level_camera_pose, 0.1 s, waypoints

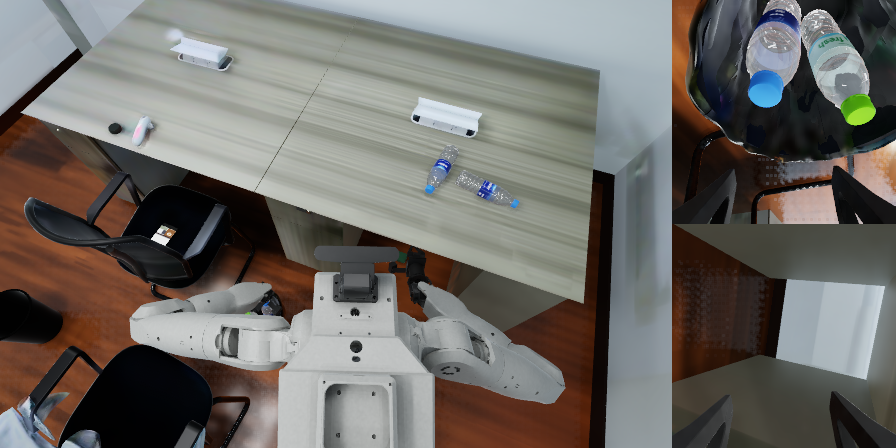R 289 1326 581, 3 39 92, 0 -92 39, 60. L -369 1561 460, -27 95 16, -59 -4 -80, 60. Camera 1142, -1 88 47, 100 2 0
R572831395503539592500408539060 L408890365473595516441496420060

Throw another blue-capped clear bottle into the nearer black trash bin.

R573831396503539592500408539060 L405883365470594516443496418061
